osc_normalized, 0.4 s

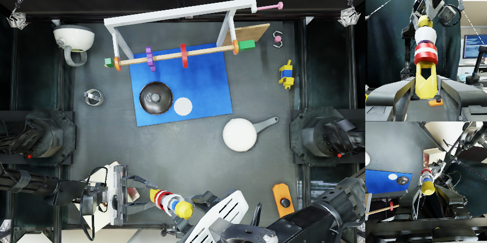R -144 -5 364, 0 51 -86, -54 73 43, 33. L -147 70 244, 0 -94 34, -100 0 -1, 32. Camera 3 -10 870, 6 1 -100, 0 -100 -1

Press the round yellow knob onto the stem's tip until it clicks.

[0.000, 0.052, -0.092, 0.000, 0.000, 0.000, 0.31, 0.009, -0.002, 0.000, 0.000, -0.002, 0.006, 0.36]
